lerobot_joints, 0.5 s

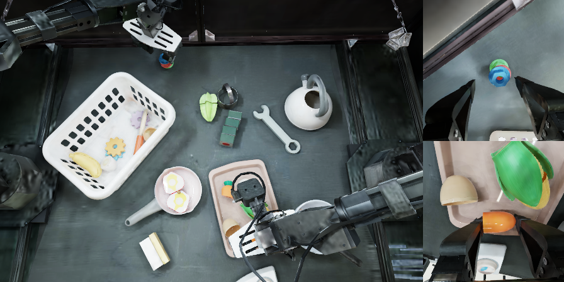R joints 19 11 28 1 46 89, -134 -126 22, -4 6 -100, 35 -94 -7, 40. L joints 45 29 -7 3 58 -18, 355 116 46, 14 -8 -99, -50 -87 0, 57. Camera -111 -20 701, 30 -1 -95, -1 -100 0
{"right_j1.pos": 19.3, "right_j2.pos": 11.4, "right_j3.pos": 27.6, "right_j4.pos": 1.1, "right_j5.pos": 45.9, "right_j6.pos": 89.2, "right_grip.pos": 65, "left_j1.pos": 44.6, "left_j2.pos": 29.3, "left_j3.pos": -6.6, "left_j4.pos": 3.1, "left_j5.pos": 58.3, "left_j6.pos": -18.1, "left_grip.pos": 93}

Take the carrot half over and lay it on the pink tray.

{"right_j1.pos": 19.6, "right_j2.pos": 11.6, "right_j3.pos": 27.8, "right_j4.pos": 1.1, "right_j5.pos": 46.2, "right_j6.pos": 89.3, "right_grip.pos": 0, "left_j1.pos": 44.7, "left_j2.pos": 28.5, "left_j3.pos": -6.5, "left_j4.pos": 3.1, "left_j5.pos": 58.3, "left_j6.pos": -18.2, "left_grip.pos": 94}
